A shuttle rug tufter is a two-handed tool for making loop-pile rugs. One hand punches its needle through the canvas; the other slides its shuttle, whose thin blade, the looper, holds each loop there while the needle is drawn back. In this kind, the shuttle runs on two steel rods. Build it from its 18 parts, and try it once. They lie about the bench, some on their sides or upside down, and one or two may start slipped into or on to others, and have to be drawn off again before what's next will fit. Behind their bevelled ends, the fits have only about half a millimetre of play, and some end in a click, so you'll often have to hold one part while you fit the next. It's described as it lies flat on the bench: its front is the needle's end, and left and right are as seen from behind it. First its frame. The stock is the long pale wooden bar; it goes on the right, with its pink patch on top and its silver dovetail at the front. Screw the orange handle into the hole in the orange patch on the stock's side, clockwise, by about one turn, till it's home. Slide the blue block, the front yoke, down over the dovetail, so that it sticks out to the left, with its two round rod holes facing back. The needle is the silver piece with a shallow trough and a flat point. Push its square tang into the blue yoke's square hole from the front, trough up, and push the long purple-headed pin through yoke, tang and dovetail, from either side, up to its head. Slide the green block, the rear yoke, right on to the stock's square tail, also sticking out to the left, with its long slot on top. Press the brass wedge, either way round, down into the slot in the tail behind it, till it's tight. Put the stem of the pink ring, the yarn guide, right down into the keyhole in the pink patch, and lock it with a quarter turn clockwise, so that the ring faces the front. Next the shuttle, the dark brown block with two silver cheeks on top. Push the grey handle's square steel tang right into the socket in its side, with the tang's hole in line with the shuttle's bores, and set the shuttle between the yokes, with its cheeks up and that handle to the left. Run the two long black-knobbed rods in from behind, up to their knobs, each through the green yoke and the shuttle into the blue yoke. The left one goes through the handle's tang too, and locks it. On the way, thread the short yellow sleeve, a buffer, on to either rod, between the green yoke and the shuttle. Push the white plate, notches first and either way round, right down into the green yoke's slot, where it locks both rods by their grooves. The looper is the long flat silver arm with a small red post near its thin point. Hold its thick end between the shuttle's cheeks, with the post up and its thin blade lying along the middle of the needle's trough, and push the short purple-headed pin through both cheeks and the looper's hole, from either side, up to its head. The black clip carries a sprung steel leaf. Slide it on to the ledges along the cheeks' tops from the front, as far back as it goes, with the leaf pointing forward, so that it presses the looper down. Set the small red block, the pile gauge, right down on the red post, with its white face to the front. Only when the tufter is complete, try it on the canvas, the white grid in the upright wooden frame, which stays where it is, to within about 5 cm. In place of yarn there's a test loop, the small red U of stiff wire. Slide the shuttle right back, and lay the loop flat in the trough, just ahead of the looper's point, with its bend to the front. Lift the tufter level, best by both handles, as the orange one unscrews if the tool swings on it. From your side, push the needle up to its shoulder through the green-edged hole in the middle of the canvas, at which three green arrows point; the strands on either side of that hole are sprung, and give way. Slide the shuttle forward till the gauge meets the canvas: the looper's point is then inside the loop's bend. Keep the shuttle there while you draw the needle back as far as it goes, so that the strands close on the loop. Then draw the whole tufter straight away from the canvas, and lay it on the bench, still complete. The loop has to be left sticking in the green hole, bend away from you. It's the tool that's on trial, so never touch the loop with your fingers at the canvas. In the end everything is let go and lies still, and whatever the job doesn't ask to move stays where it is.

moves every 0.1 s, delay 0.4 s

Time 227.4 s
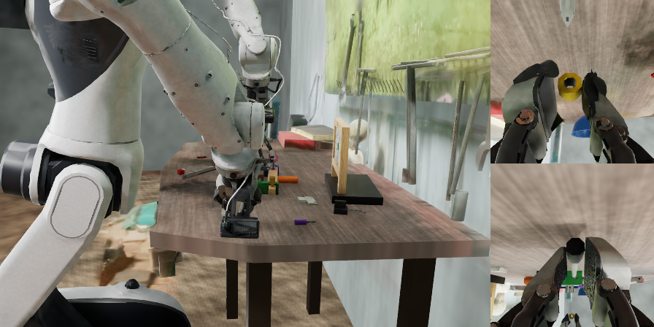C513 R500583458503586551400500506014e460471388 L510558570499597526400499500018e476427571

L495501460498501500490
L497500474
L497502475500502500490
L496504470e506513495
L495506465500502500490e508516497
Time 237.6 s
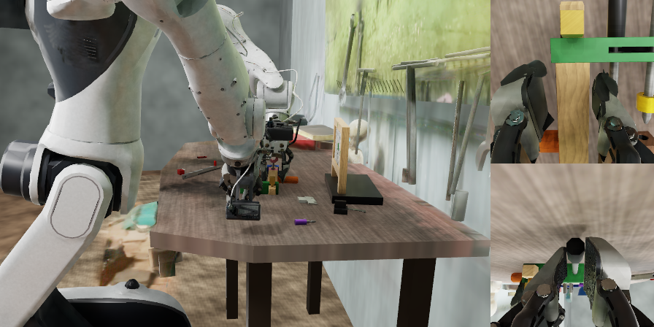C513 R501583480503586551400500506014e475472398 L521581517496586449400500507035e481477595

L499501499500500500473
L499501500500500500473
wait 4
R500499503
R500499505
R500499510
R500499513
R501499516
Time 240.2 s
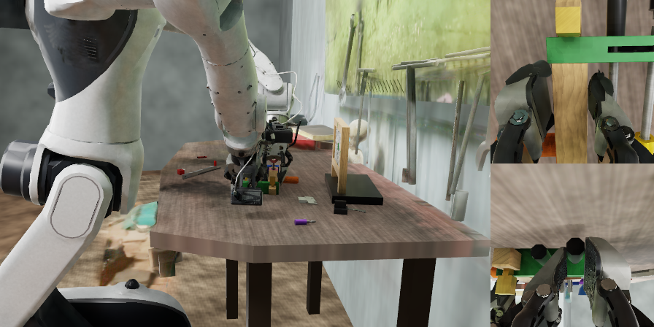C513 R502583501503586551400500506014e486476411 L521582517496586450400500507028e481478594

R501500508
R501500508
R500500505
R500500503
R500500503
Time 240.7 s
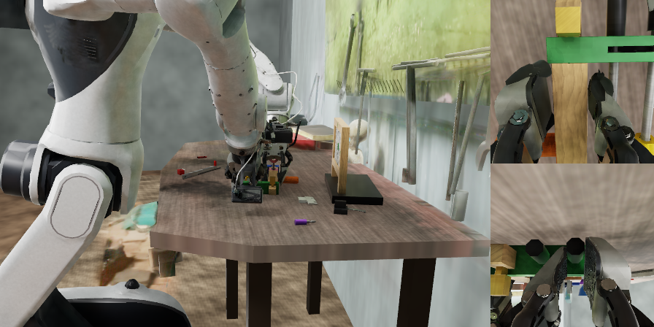C513 R503583505503586551400500506014e487478413 L521582517496586450400500507028e481478594

R500500503
R500499503
R500499503
R500500503
R500500503
R500499503
R500499503
R500500503
R500500503
R500499503
R500500502500500500514 L500500500500500500514
R500500500500500500506 L500500500500500500512
L500500500500500500510
hold
R500487488 L500480499
R499473476 L500460499
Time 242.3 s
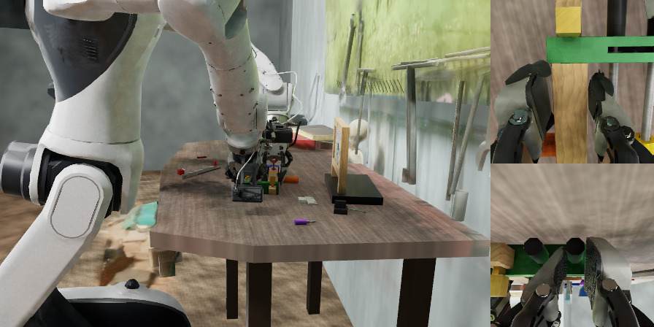C513 R503583506503586550400500506018e488478414 L521582517496586450400500507033e481477595

R506471474498489492500 L501456519
R510474478496478485500e486481481 L498465538
R513475479496473481500e487482484 L497477541
R513475479496472481500 L497481531
R514476478494469480500 L498489516
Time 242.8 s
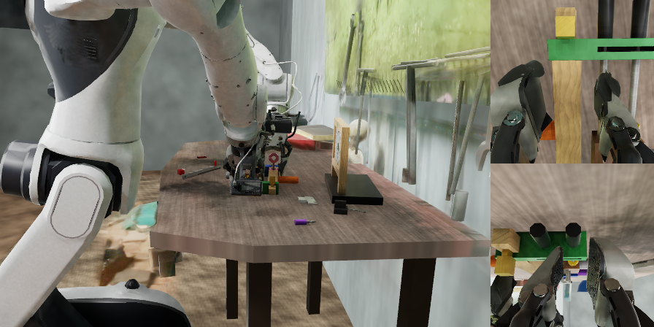C513 R502577501503586550400502502020e484474409 L520574518496586450400499507038e481473598

R515475477494467478500 L501496506
R516477477493464478500
R515481476492463478500
R515486478491462478505
R514490479490461479505
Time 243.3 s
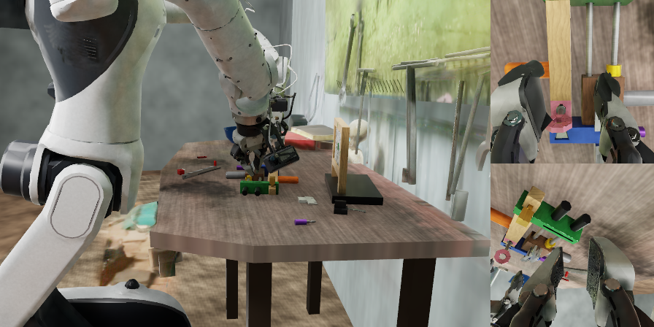C513 R508565490507589545419532450020e478464401 L518564532496586450400500507038e476464610

R514493482489460480507
R514496483489461480500 Le502495497
R514498485488460481506e503483508 Le502495497
R513500487487460482500e505484510
R513500492487460482506
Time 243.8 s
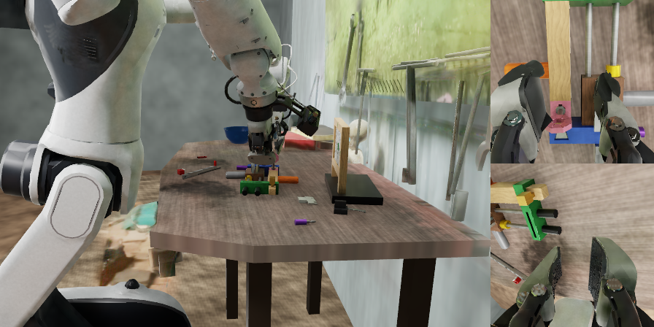C513 R515558479513591538488540409024e474455399 L518564532496586450400500507038e476464610

R512500493486460483505
R511500496485460484506
R512500498484460484500
R511500502484459485506
R511500504484459486505e511487526
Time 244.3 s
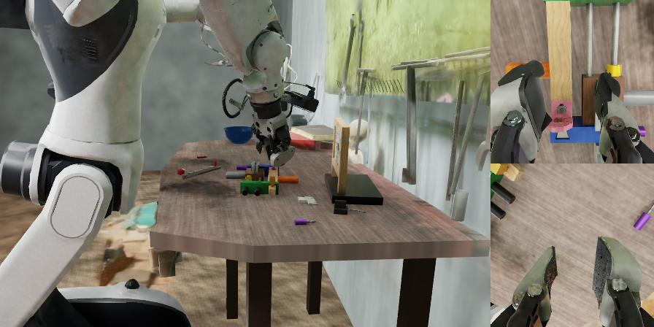C513 R522557474520593530564511424033e477446405 L518564532496586450400500507038e476463610

R511502507483459487506e512489529
R510503510482459488500
R508507513481459489506
R509509514481459489505
R508515516481459490505
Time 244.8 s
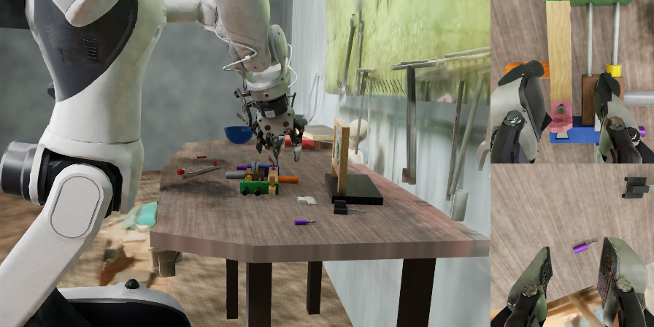C513 R528557475527594521596474490041e483437418 L518564532496586450400500507038e476463610

R508519516480459491500e514507543
R506523517480462493500e513513542
R506524518481465494500
R505524518484469495500
R505523514485473496500
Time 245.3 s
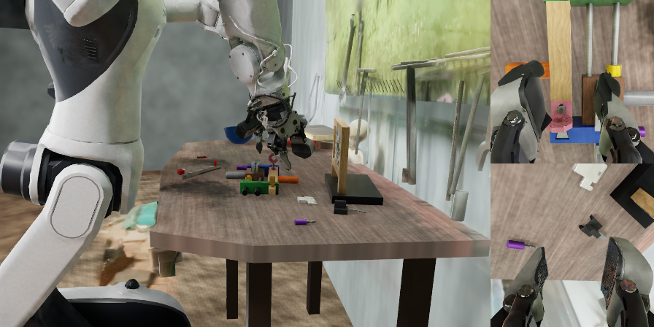C513 R533561482535593513567466567049e489434439 L518564532496586450400500507038e476463610

R504522511486477496500
R504520512488478496500
R503517509490482498500
R503514506491486498500
R502508502495493499500
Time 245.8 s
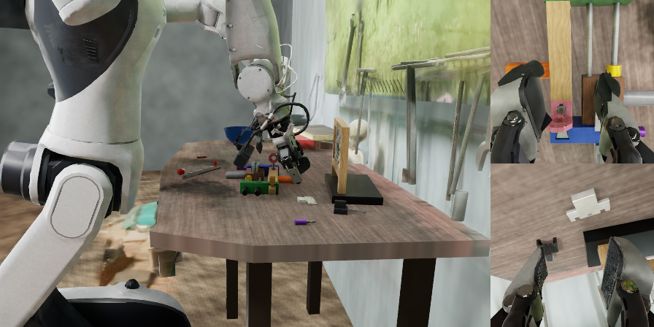C513 R536571491539592506515487598049e494441459 L518564532496586450400500507038e476463610

R500503500e502504498
R501500498e502502495
hold
hold
hold
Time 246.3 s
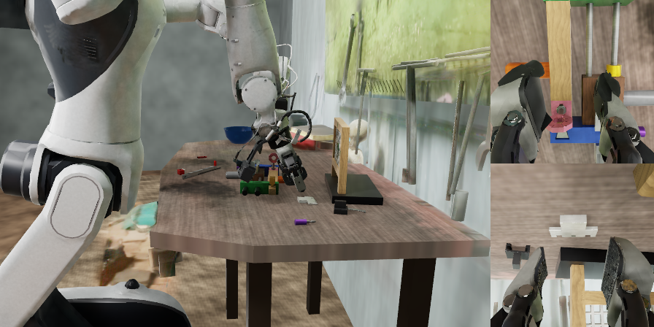C513 R537578495541591504490500600049e494446469 L518564532496586450400500507038e476463610

R500506500500500500495
R500510501500501500495
R499508500
R500507499500500500493
R500508499500500500494
R500509499
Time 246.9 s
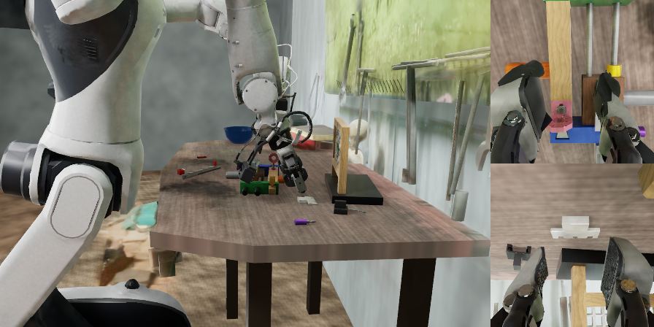C513 R537579495541591503491500600047e495447468 L518564532496586450400500507038e476463610

R500508499
R500505499e503506495
R500505499499500500493e503507494
R500506500500500500493
R500505501
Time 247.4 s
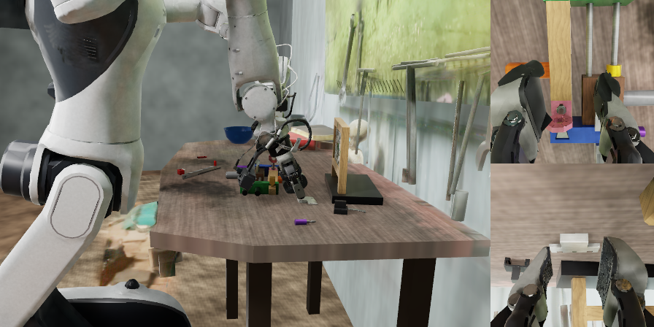C513 R537583495541591504492500600040e496451468 L518564532496586450400500507038e476463610

R500502499500500500466
R501500499500500500467
R501500499500500500478
R501500499500500500478
R501500499500500500478
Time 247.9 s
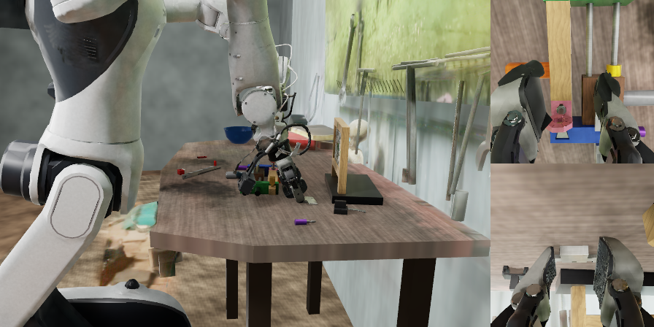C513 R537585495541591503491500600028e496453467 L518564532496586450400500507038e476463610

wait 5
R500489500
R500478500
R485466503508507501490
R470461506516514503490
R460462506521517506490
R460464507522517506490
R458472507523519508490
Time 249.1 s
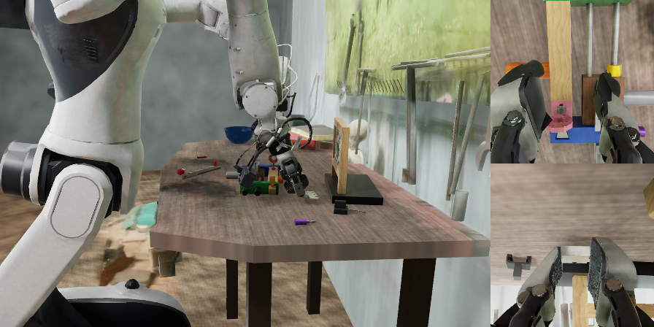C513 R536580495541591504493498600023e496449464 L518564532496586450400500507038e476463610

R458478509525520511490e492500443
R461487508525520513490e493512443
R465492509525520514490
R469497509525520517490
R474499510524520519490
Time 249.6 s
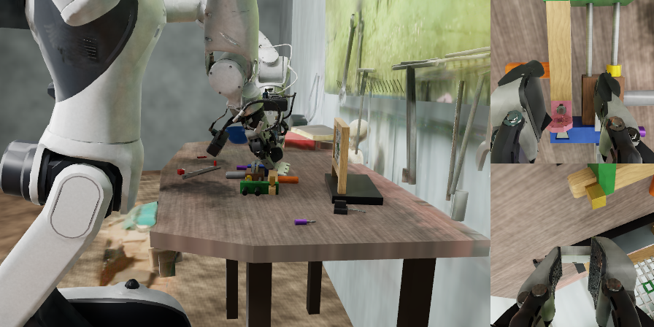C513 R518564498536590527526463589023e492438443 L518564532496586450400500507038e476463610

R483501509523519521490
R487501511523518522490
R498501511522518522490
R502502512521516523490
R509504511519514524490
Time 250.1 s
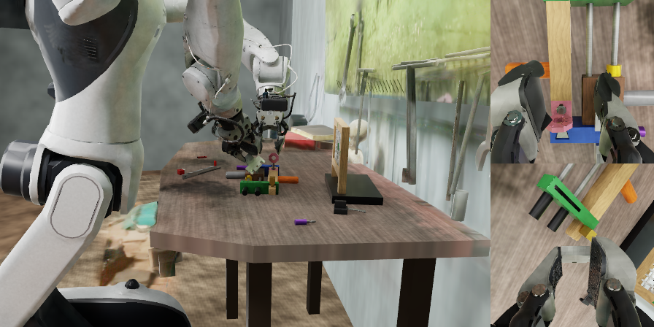C513 R503561503525580554566445551023e488448419 L518564532496586450400500507038e476463610

R511506511518513524490
R514506511516512522490
R512507510514510520490
R511508508510506515490
R508510506507504511490
